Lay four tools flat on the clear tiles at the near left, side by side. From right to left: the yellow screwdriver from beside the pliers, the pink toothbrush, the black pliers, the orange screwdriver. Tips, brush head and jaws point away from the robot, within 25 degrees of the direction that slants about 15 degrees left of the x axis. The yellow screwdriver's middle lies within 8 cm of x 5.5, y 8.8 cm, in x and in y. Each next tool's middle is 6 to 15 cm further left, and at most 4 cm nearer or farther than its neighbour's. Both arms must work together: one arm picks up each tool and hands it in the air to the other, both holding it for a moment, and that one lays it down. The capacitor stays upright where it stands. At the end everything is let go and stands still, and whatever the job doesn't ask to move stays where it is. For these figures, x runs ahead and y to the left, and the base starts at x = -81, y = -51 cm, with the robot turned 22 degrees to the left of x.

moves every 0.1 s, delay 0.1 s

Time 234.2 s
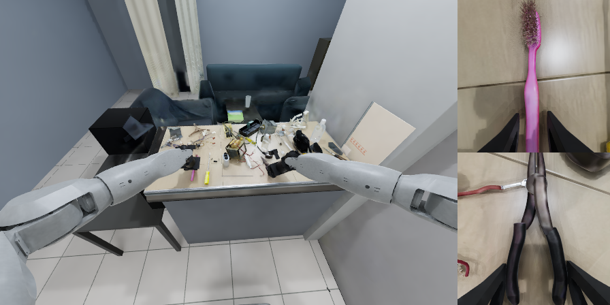C544 R567674390482590539592501540057e640587288 L455672396502591540600500496027e404589284 E497545

R499501499500500500460
R499501499500500500460
hold
R501490495 L500488499
R502479491 L500477499
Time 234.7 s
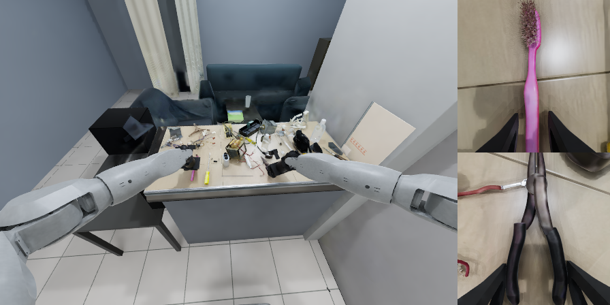C544 R567674389482590539592500540057e640587288 L455672396502591540600500496028e403588283 E497545

R500471488500499505490 L503469499501501495517
R504466493501500508490 L502463503503502492517
R504461498502500512490 L501463502504502488511e479481490
R500461497502500515490 L502467499504502486500e478483487
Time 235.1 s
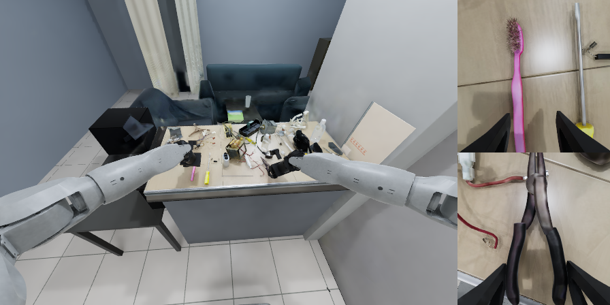C544 R566667384475589538591507542057e645584285 L459662395511590542599492493044e400585282 E497545

R495462494502499517490 L505466498505503483500
R494464493502499518490 L506466498506503482500
R495464493501499519490 L505468496506503482500
R495464494501500519490 L504471495505503483500
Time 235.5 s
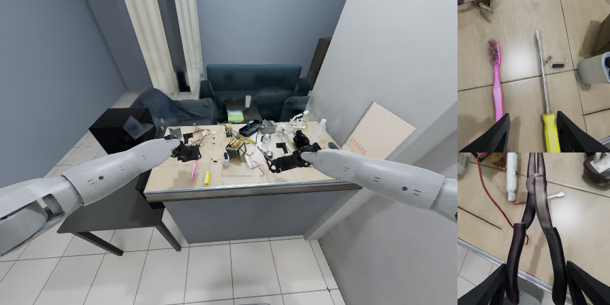C544 R562653381454580538586528544057e652581279 L463649395534581547594468487045e393581277 E497545

R495467492501500519490 L506473495504503483500
R492468491501499519490 L508473496504503483500
R488473491501499519490 L514475495505503482500
R484476493501499519490 L517479494505503482500
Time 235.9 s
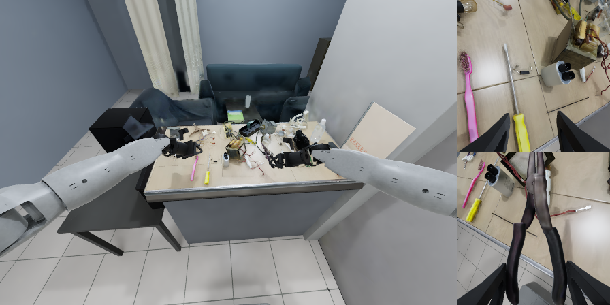C544 R558641378434565538575549545057e657580273 L467637394555567550582447479045e388581272 E497545

R477482493501499519490 L521486491504504482500
R472487492501498519490 L524490490504504483500
R468490491501498520490 L527492490505504482500
R465491492500498520490e489523500 L529491490505504482500
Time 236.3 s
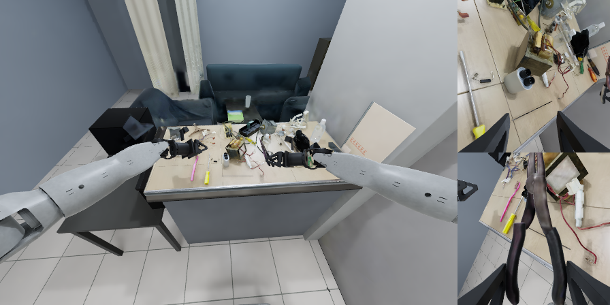C544 R550635376419545538559566546057e657583271 L476631391573547550565430471045e387584269 E497545

R465492493500498520490e487525501 L529492490504503482500
R466493492500499520490 L531491490504504482500e510523497
R466496491500499519490 L533490490504505482500e513525499
R466494491500498519490 L533493489504504482500
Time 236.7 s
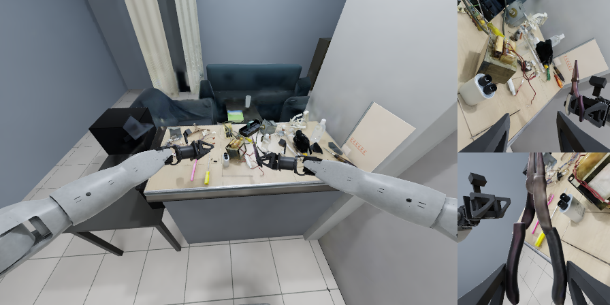C544 R537632373410522537538579548057e653591272 L486625388584523549544418462045e390590268 E497545

R467490493501498520490 L531498489503504482500
R470490494501498518490 L528496491503504483500
R479492496501499513490 L519495495503502489500
R483493497500499510490e486517500 L516494497502501491500
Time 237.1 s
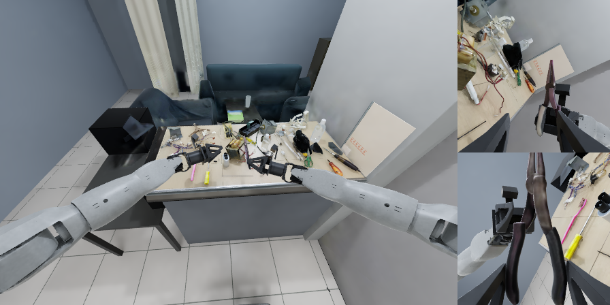C544 R525630370406499534517586549057e646600273 L497624384589501545522413456045e395598268 E497545

R486491499500500510490e487516499 L514491497503502491500
R487492499501500509490 L513492498502502492500
R489497497500499507490 L511497498501501494500e510512499
R490496497500499506490 L510497497501501495500e509512498
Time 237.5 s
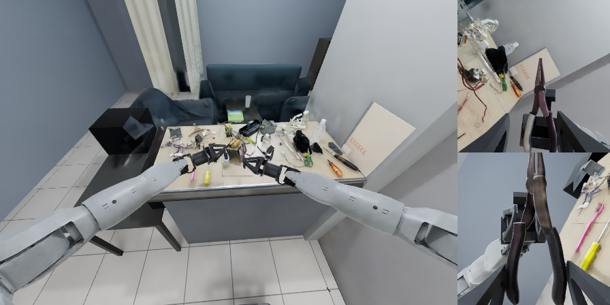C544 R520628369407489534507587549057e642605273 L502621383590489543512413453045e398601269 E497545

R492494498501500506490 L508498497501501495500
R493493499501500505490 L508501496501501496500
R493492500501499506490 L507498498501501496500
R493492500501499505490 L506497499501501496500
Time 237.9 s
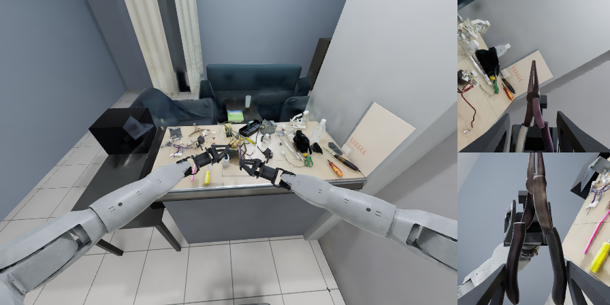C544 R517629368407483533502587549057e639608274 L505620382589483542506413451045e401605269 E497545

R494492501501500505490 L505496500501501496500
R497493501500500503490 L503496500
R500494501 L502498500
R502494501 L500498500
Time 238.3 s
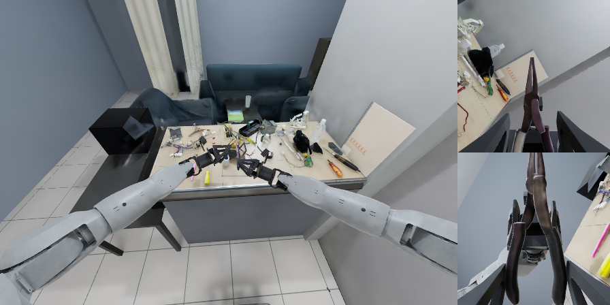C544 R515628368408479533498587549057e637609274 L507620381589479540502413450045e403606269 E497545

R502495501 L500497500
R502495502 L500498500
R501495501
R501496501
R500497500
R500498500
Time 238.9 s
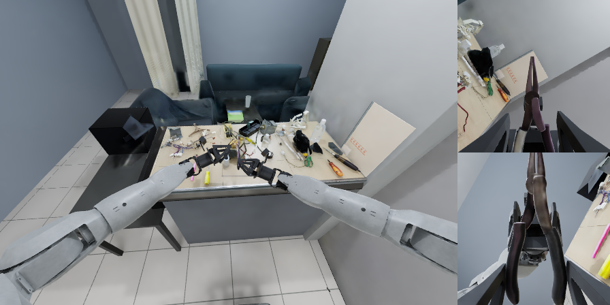C544 R515627368408479533497587549057e637609274 L507620381589479540502413450045e403606270 E497545

R500498500
R500498500
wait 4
L510496504
L521494509
L526492509
L525491508
L516493506
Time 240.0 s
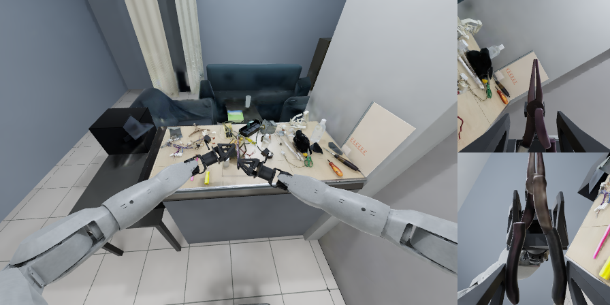C544 R515627368408478533497587549057e637609274 L513618384589479540502413450045e407607272 E497545

L510496506
L504498504500499501460
L501499502500499501460e503503499
L500499501500500500468e502503498
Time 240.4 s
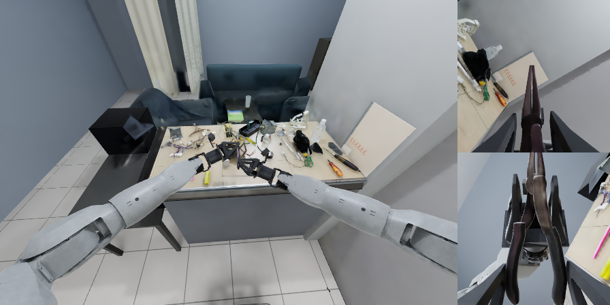C544 R515627368408478533497587549057e637609274 L517617385589479540502413450026e409608274 E497545

L500498501500500499480
L501500500499500500480
L500499500500500500480
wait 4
R500500500500500500522
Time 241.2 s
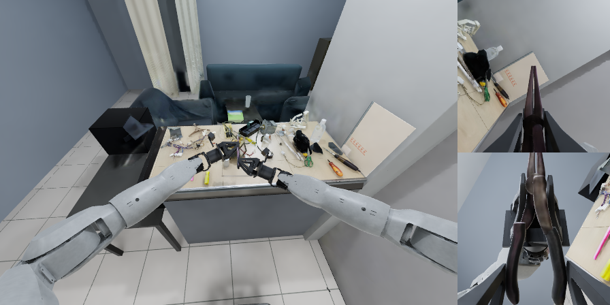C544 R515627368408478533497587549057e637609274 L517617386589479541502413450021e410609274 E497545

R500499500500500500522
R500499500500500500520
hold
hold
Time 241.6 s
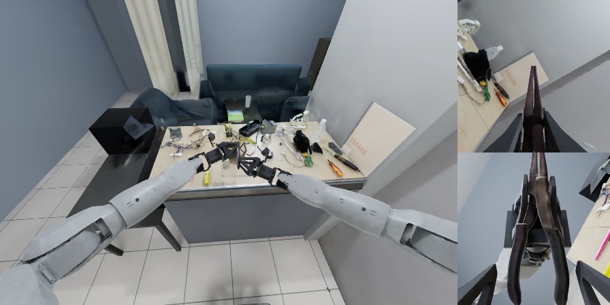C544 R515626368408478533496587549076e637609274 L517617385589479541503413450021e409609274 E497545

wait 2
R514502498500501498500 L490502498499500502490
R528504496500501496500 L479505497499499504490
R540506498499502493476 L473507499498498507490
R545508502498503490476e527486482 L467508504497497510490
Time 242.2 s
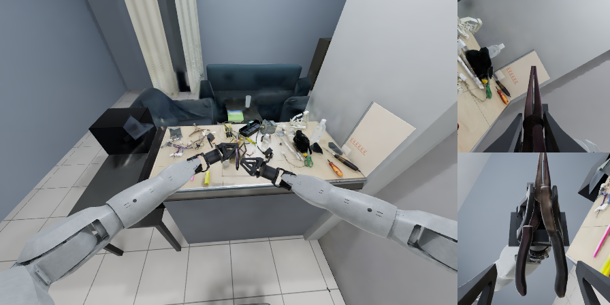C544 R520626367408480533499587549072e641607272 L514618384589482541505413451021e407608273 E497545

R538504503499502491486e522488484 L472506505497498509490
R534502502499502491500 L475501506498499509490
R535504503498502489500 L475502508498498511490
R537502503498502488500 L473503509498498512490e488490495
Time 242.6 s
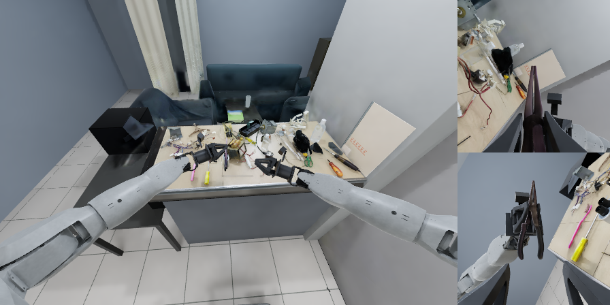C544 R535629369407493537512588547051e650602267 L502623387589496545519412456021e401603270 E497545

R528498505499501492500 L483500505499499508490e494496496
R530498506500502492500 L480502506498498508490
R532500505499502490500 L478507506497498510490
R536500505498502489500 L474507507497498512490
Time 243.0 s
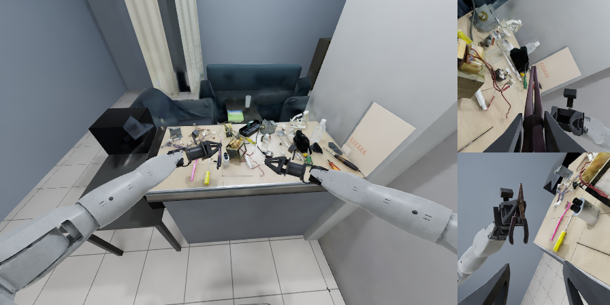C544 R547630370408505539524586544051e656595263 L495624390588509547531414459021e398601269 E497545

R529498505499502492500e511490490 L479499508499498508490
R530499506500502492500e510491490 L479497509499498508490
R531503504499502491500 L477502508497498510490
R536508502497502488500 L473504509497497512490
